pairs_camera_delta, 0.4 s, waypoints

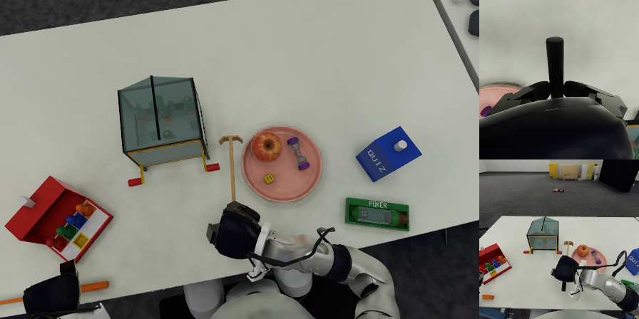R -12 143 658, -2 -1 100, -100 4 -2, 17, tips -19 72 129, -17 92 122, -47 35 52. L -344 272 629, -23 32 92, -14 -95 29, 34, tips 21 63 132, 18 100 130, 49 36 55. Camera 755, 0 -30 -95

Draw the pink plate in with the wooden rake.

R: position x=-21 y=+9 z=+38 rotation rx=+1.5 ry=+0.0 rz=+0.7 grip=-17 thumb thumb_x=+0 thumb_y=+0 thumb_z=+0 index index_x=+0 index_y=+1 index_z=+0 | L: position x=+0 y=+0 z=+0 rotation rx=+0.2 ry=-0.5 rz=+0.1 grip=+6 thumb thumb_x=+0 thumb_y=+1 thumb_z=+0 index index_x=+0 index_y=-1 index_z=+0
